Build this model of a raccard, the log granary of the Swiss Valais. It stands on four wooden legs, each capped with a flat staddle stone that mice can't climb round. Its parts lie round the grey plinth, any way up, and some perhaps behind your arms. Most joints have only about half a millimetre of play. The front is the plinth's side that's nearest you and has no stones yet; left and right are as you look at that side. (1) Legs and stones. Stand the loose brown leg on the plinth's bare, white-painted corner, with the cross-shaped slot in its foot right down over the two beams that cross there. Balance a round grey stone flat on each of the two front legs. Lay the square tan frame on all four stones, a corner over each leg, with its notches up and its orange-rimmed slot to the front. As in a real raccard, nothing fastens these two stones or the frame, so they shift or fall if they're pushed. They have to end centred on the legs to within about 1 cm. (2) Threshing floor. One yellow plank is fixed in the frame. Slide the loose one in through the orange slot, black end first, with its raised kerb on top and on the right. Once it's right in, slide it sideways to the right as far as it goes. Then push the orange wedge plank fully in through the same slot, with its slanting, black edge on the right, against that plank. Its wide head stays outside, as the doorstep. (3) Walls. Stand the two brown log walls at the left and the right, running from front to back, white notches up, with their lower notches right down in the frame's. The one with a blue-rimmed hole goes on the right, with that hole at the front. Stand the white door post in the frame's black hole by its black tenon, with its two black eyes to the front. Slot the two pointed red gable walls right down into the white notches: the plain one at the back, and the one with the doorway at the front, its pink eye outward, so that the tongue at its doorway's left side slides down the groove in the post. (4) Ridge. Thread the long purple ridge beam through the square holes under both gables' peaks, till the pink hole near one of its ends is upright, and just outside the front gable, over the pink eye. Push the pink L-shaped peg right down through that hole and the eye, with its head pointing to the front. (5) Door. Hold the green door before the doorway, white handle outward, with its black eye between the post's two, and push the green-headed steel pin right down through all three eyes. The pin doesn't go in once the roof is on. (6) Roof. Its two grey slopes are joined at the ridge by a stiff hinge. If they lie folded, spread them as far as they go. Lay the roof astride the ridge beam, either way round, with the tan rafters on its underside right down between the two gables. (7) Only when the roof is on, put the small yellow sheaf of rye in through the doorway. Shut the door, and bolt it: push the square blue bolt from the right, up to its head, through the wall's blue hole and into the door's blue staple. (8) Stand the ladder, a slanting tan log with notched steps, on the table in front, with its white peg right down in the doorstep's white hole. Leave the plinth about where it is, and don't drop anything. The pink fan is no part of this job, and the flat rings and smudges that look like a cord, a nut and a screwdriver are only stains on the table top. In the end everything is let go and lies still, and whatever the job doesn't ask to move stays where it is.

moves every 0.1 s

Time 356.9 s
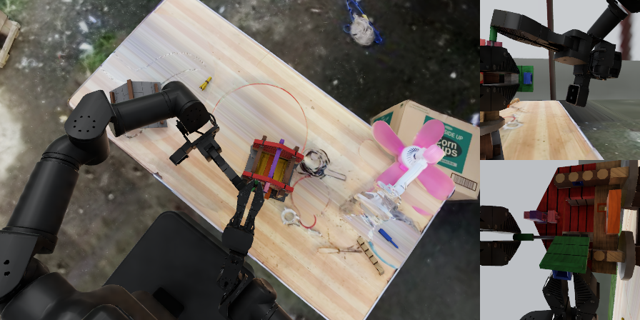C581 R514689263531480593406503533010e552681141 L505714260564501424500600501014e416664283

R501501501497500502490
R502500501
R502498502498500501490
R502499502497500502490
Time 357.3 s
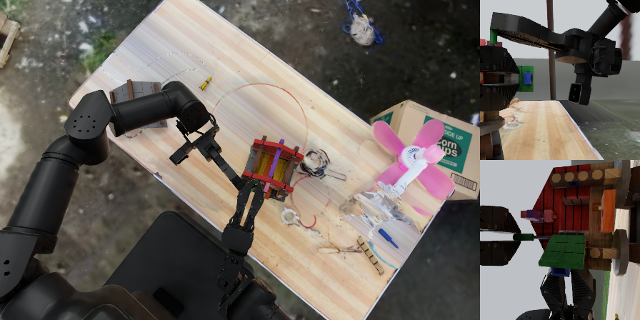C581 R514691264532485594405501532010e552680141 L505714260564501424500600501014e416664283

R501499501
R501502501
R501504501
R500504500
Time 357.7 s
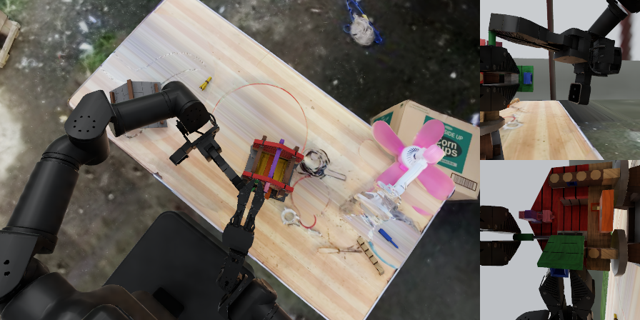C581 R514691264532486594405501533010e552680141 L505714260564501424500600501014e416664283

R500504500
R500504500
R500504500
R500505500
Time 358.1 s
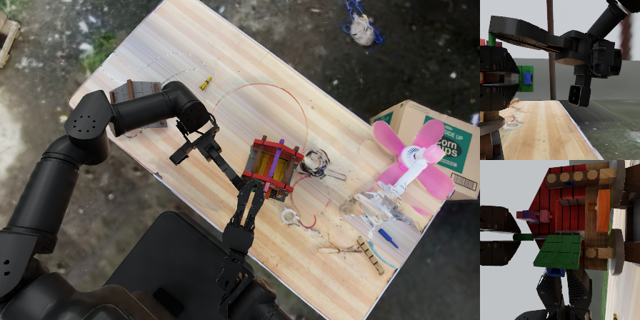C581 R514692264532485594405501532010e552681141 L505714260564501424500600501014e416664283

R500506500
R500507500
R500507500
R500504500
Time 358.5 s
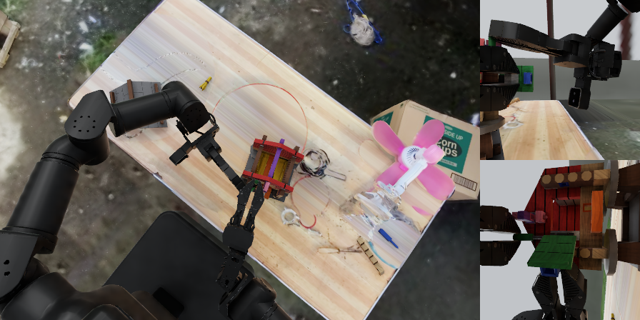C581 R514694264532485594405501532010e551681141 L505714260564501424500600501014e416664283

R500506500
R500508500
R500510500
R500512500
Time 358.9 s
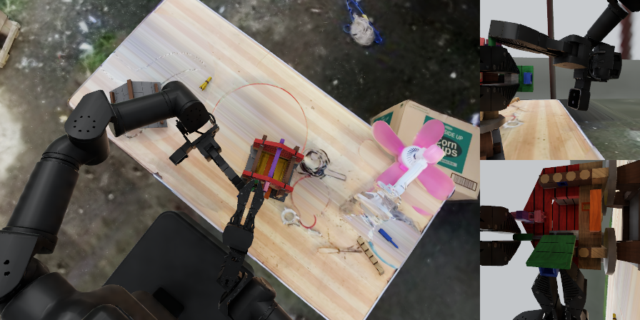C581 R514694264532484593405500532010e551682141 L505715260564502424499600501014e416664283

R500500500500500500490
hold
hold
hold
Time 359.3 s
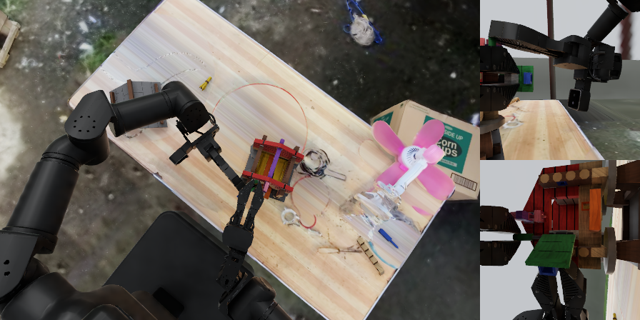C581 R514694264532484593405500532010e551682141 L505715260564501424499600501014e415664283

hold
L501499499499496500490
L501500498499492500490
R500504500 L500500498500495499490
R499505500 L499501498
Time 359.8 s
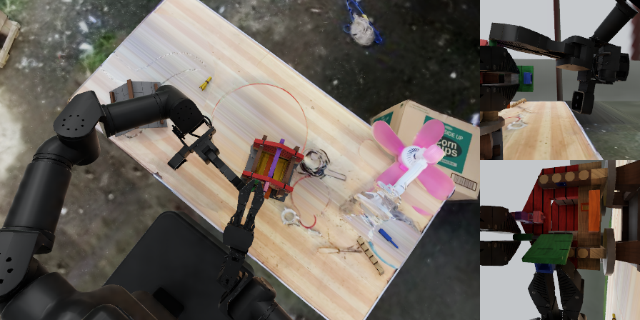C581 R514695264532484593405500532010e551682141 L505714260570501428500600501014e410665283

R500507500 L499501500500504500490
R499510500 L498501501500508500490
R501510500 L501500500500506501490
R501509500
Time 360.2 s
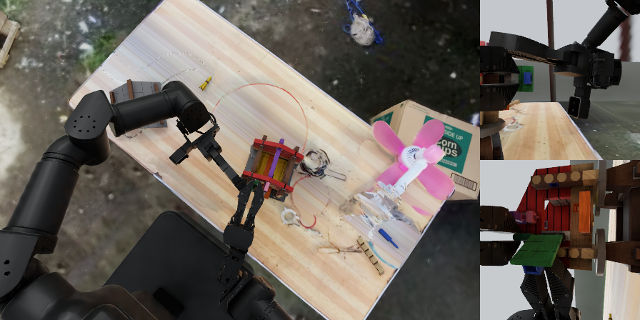C581 R514698264532484593405500533010e550683142 L505713260564500423500600500014e415664283

R499504500 L500504499500496501490
R499503500 L500504498500492501490
R498503500 L498503498500495500490
R498504499 L498502499
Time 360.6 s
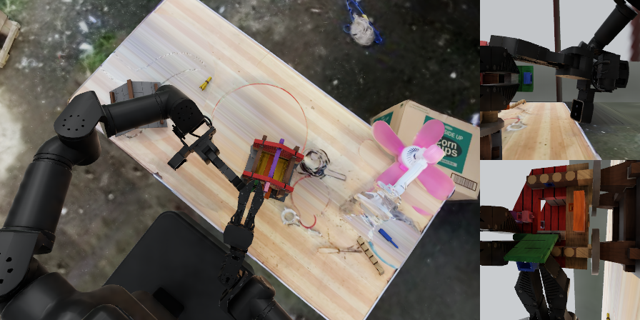C581 R514699264532485593405500533010e549683142 L505713259569500428500600500014e411665283

R499505499 L499503501501504501490
R499505500 L498504502501508501490
R500505500 L500503502501505501490
R500504500 L500504501
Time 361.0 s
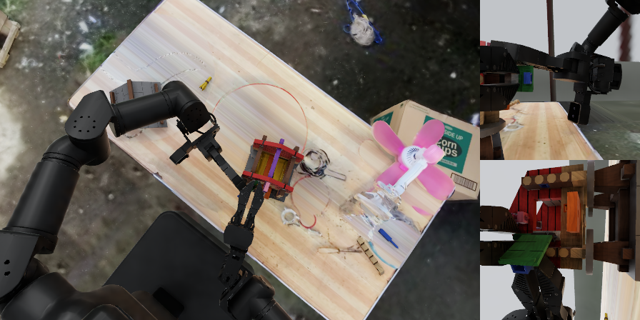C581 R514701264532485593405500533010e549684142 L505713260564500423500600500014e416664283

R499503500 L499504500
R499503500 L499504500
R499503500 L499504500
R499503500 L499504499
R499503500 L499504499
R499503500 L499504499
R499503500 L499504499
R499503500 L499504500
R499503500 L499504500
R499503500 L499504499
R499503499 L499504499
R499503499 L499504499
R499503500500500500514 L499504499501500501514
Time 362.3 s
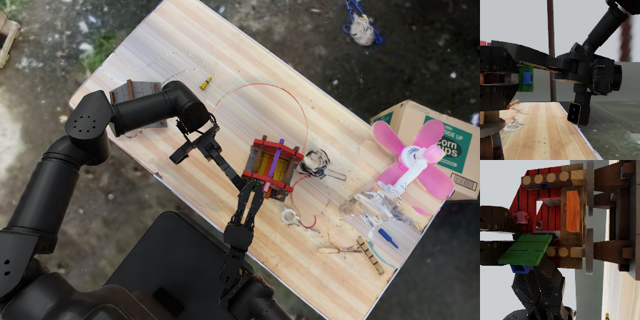C581 R514701264532484593405500533011e549684142 L505714260564500424500600500014e416664283

R499503500500500500505 L499503500500500501506
R499503500 L499503500
L499504501
L499505501
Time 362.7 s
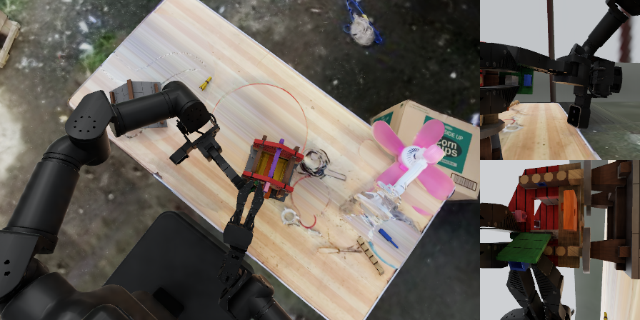C581 R514702264532484593405500532015e548685142 L505713260564499424500600500020e416664283

L499505501
L498504501
L498504501
L498504501
L498504501
R500497497 L494504503
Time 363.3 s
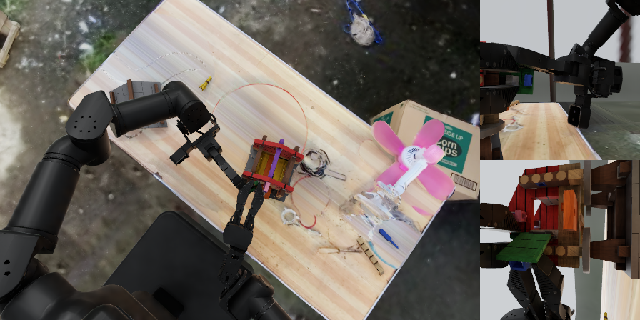C581 R514702264532484593405500533015e548685142 L505713260564500423500600500020e417664283

R499494495 L490504506
R496489492 L484502511
R494484490 L479501515
R495483490 L480501516
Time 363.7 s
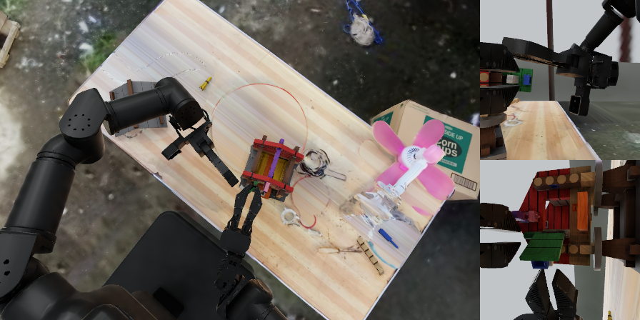C581 R512697261532484593406500533015e550683140 L498714264564500423500600500020e413663284

R496485491 L483501513
R496487492 L484500512
R496487492 L483500512
R499483488498497498500 L478500516503498503506
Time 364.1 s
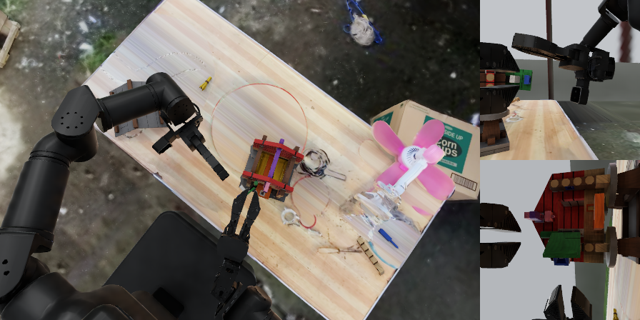C581 R511693258532484593405500533015e551681138 L492714268564500423500600500020e410662285

R501480484496494495500 L473500521504496506506
R503485489497495496500 L481499517503497504505
R507489490496493495500 L482499515504495506500
R511490488493489492500 L476499518506493511500
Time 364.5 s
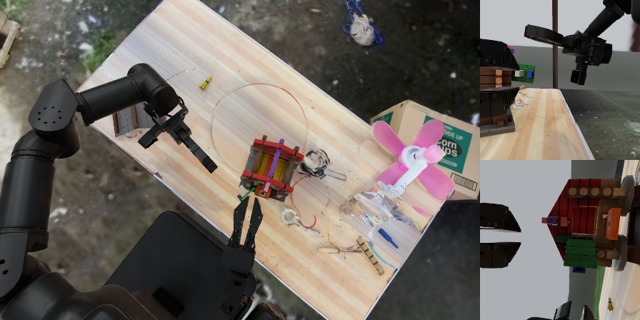C581 R511687252519489598402509520015e558670129 L481715276569512429488599505025e399657286

R513491490495492493500 L479497519505493509500
R513490490494492493500 L482495516505493509500
R511491488492488491500 L476498519507491513500e468478500
R516487487492487489500 L473496525509489514500e464475498
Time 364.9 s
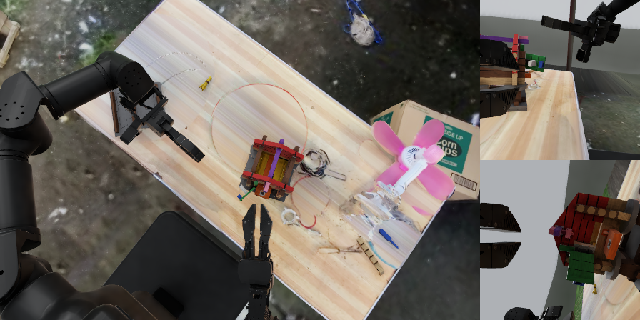C581 R514685248504497600402519505015e562656118 L474714282574527438473596510025e387651287

R517487488492488489500 L473499521509491515500
R517486489492488489500 L474498519508491514500
R516487489492487489500 L475498519508490514500
R517486489492487489500 L475499519508489514500
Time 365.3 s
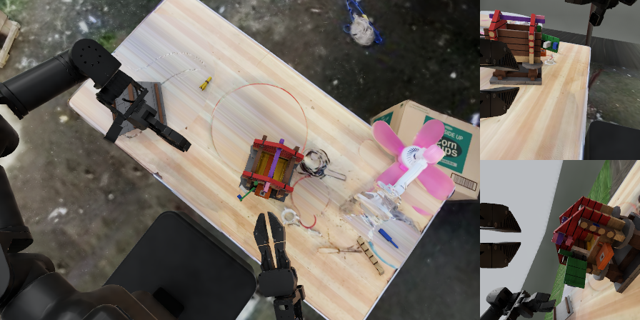C581 R519682243483512598407532481015e559639105 L463714291573551453450585515025e374644284

R518486489492488489500 L476499519508490514500
R518485489492488489500 L477499518508490514500
R518486489492487489500 L478498517508490514500
R520485489493487488500 L478498516507490514500
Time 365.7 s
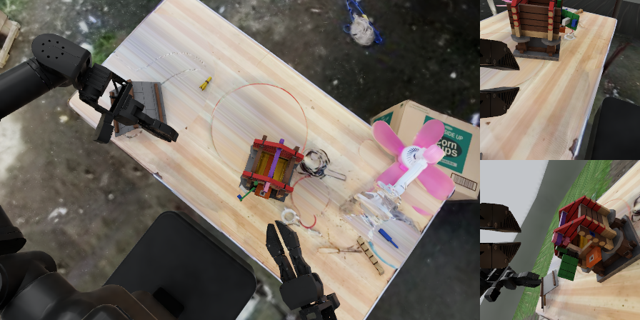C581 R523678237466529590419540457015e555631098 L452714298565570471430570515025e362640278

R521485488493488489500 L479497517508490514500
R520485488494489490500 L478497517508490514500
R519486488495491491500 L478496517508490514500
R513491494497496495500 L479496518508490513500
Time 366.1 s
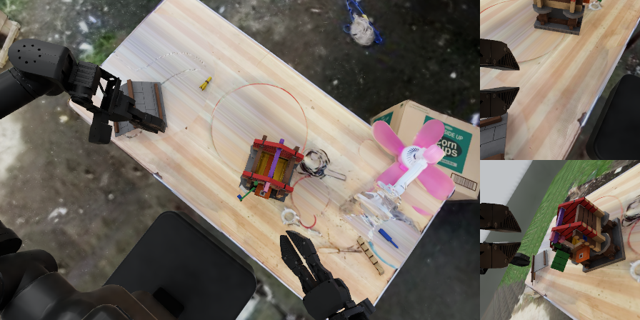C581 R530674231456543579435545439015e554628096 L442714306550586489415551510025e354639272

R506494500 L479495518508490513500
R500497501 L478496518508490514500
R500498500 L478495519508490514500
L476496520508490514500
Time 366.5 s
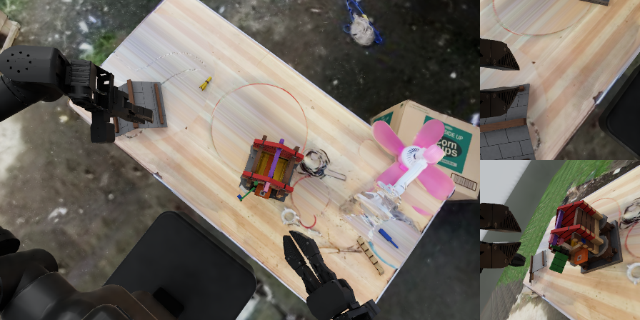C581 R531673231456544578436545438015e554628096 L431713314528596507404528499025e350639269

L475496521508490514500
L473496522508490513500
L474497521508490512500
L483498514505493508500
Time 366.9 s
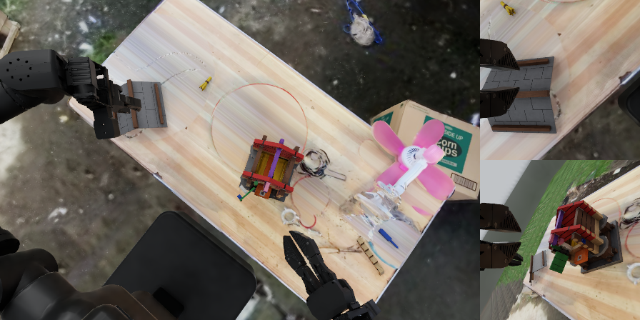C581 R531673231456544578436545438015e554628096 L420712322508598519401510487025e349639268

L487500512504496506500
L485502514504496507500
L486503512503495506500
L488503510502496505500
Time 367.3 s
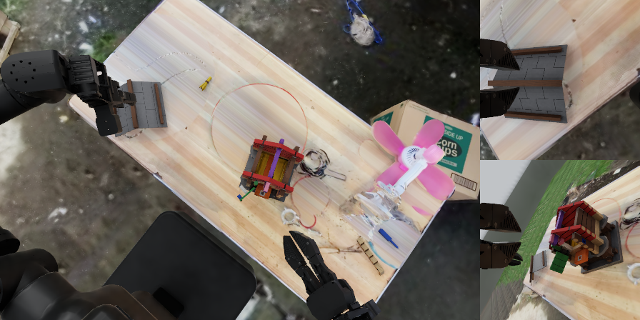C581 R531673231456544578436546439015e554628096 L414712327498597524402503482025e350639269

L491503506501497504500
L496505504
L498508502
L498509502
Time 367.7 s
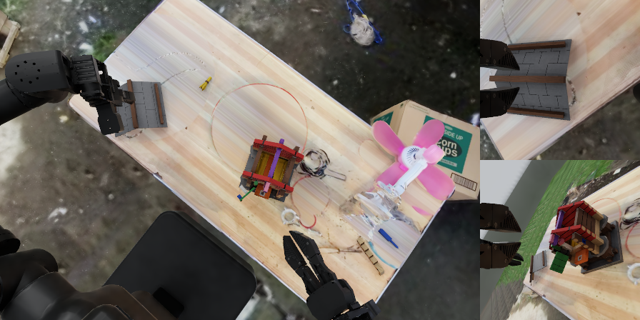C581 R531673231456544578436546438015e554628096 L413714328496597525402501480025e351639269

L498508502
L499508503
L499508503
L499506502
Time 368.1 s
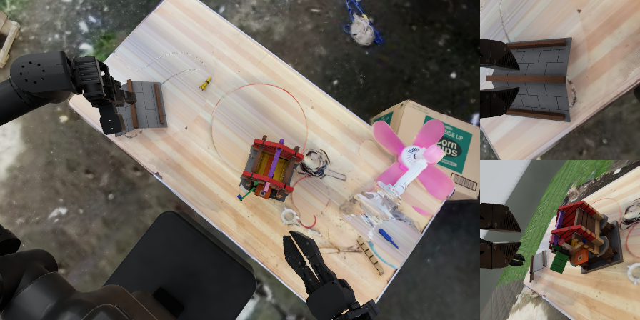C581 R531673231456544578436546439015e554628096 L413717329496597525402501480025e351639270

L499503501
hold
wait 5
L500509503501500501500
L500518506
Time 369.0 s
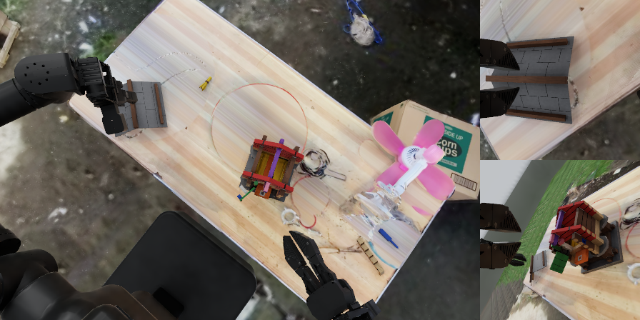C581 R531673231456544578436546438015e554628096 L413720331495596526402500480025e352639270

L499514503
L497511503
L499512504
L498513502
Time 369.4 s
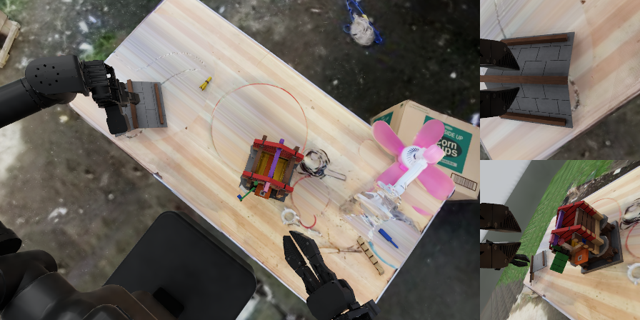C581 R531673231456544578436546438015e554628096 L413725332495596526402500480025e353640272

L499511502
L499508502
L499507501
L499507501
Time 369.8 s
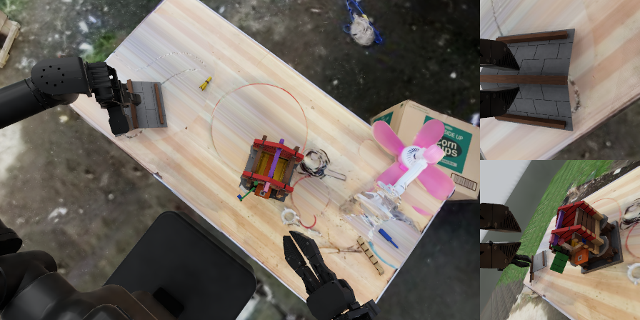C581 R531673231456544578436546438015e554628096 L412728333494596526402500480025e354640272

L499507501
L499507502
L499504501
hold
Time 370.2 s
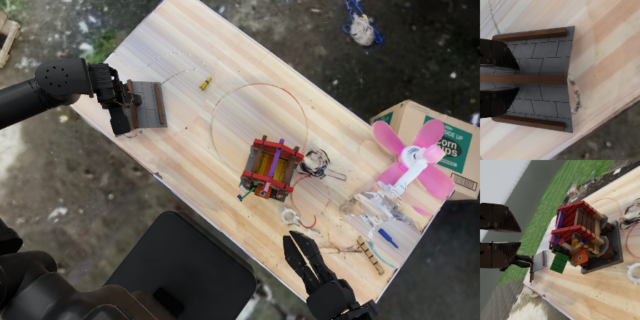C581 R531673231456544578436546438015e554628096 L412731333494596526402500480025e355640273

hold
L500500500500500500474
L500500500500500500474
L500500500500500500484
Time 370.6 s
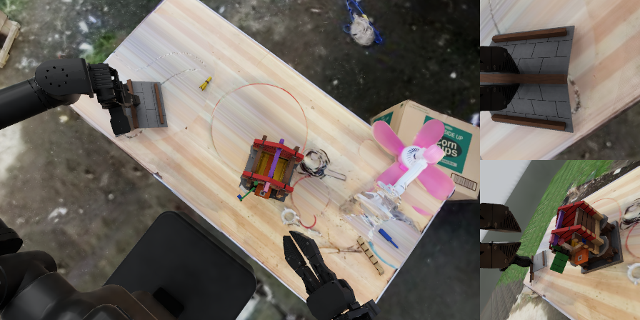C581 R531673231456544578436546438015e554628096 L412731333494596526402500480013e355640273

L500500500500500500487
L500500500500500500487
L500500500500500500487
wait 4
L500488500
L501476500
L508457500500502498490
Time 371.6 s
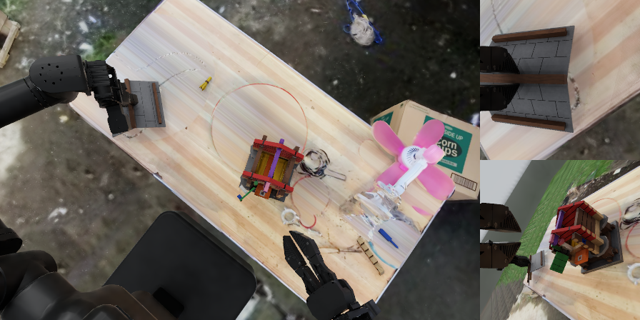C581 R531673231456544578436546438015e554628096 L412725332493597524402498480013e354640272

L513446499500504496490
L519443499499505493490
L521444496498506492490
L523445496498506491490
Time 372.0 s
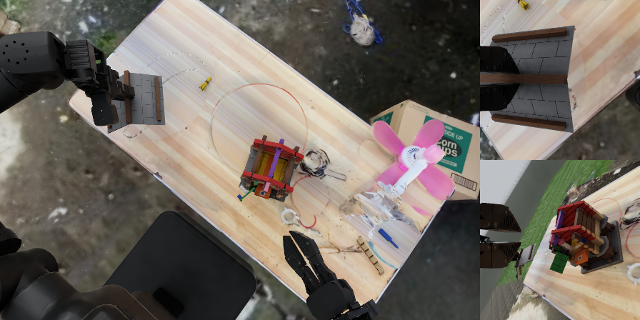C581 R531673231456544578436546438015e554628096 L419704329504598520401506488013e354637272

L526445496498506489490
L531450493497506489490
L535454490497507489490
L535465489498506491490
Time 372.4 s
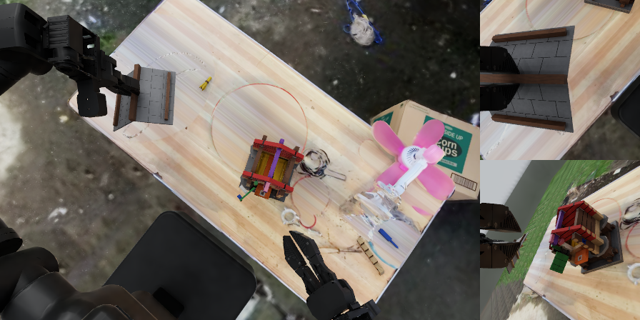C581 R531673231456544578436546438015e554628096 L432686325520597513402521496013e356634274

L531474490499504492490
L529479488499504493490
L519485493500503496490
L520487492500503496490
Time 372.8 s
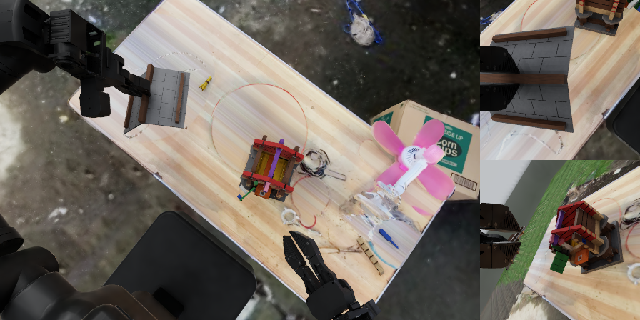C581 R531673231456544578436546438015e554628096 L441680321527596510404527500013e359633276

L527486489499504494490
L533483486499505493490
L521488492500503496490
L521489491500503497490
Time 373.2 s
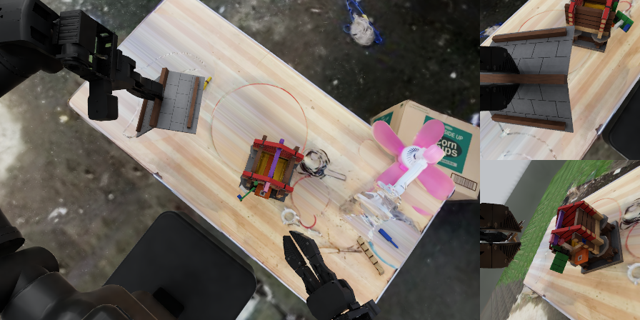C581 R531673231456544578436546438015e554628096 L452676317534594507406534504013e363631278

L528489487500504496490
L534487484500505494490
L521491490500503496490
L521492490501502498490
